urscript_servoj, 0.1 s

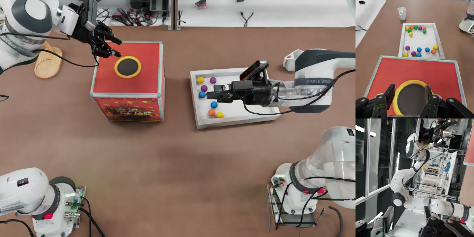R joints 77 -50 -39 -166 114 133 -70, 232 -122 470, -2 98 20, 17 20 -96, 51. L joints 16 -8 -36 -120 -55 119 96, 490 185 392, 1 -71 -70, -100 -1 0, 52. Camera -73 23 1027, 38 -5 -92, -9 -100 2
servoj([1.3406, -0.8779, -0.6796, -2.8921, 1.9848, 2.3231, -1.2279]) # right
rq_move(102) # right
servoj([0.2763, -0.1402, -0.6259, -2.1004, -0.9544, 2.0806, 1.6779]) # left
rq_move(99) # left

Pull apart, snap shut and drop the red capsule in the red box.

rq_move(104) # right
servoj([0.2746, -0.1533, -0.6270, -2.1148, -0.9595, 2.0865, 1.6795]) # left
rq_move(97) # left
